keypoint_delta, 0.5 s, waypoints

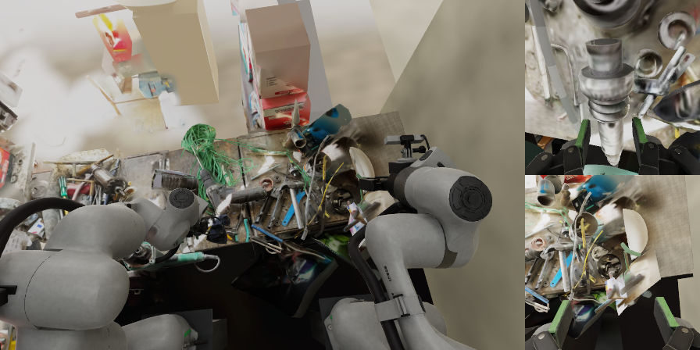R 302 755 313, -4 88 47, 100 0 8, 86. L -295 1133 241, -16 98 -12, 94 19 27, 45. Camera 1155, -2 92 40, 100 2 0

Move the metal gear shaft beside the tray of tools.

L500500500456491489542508513
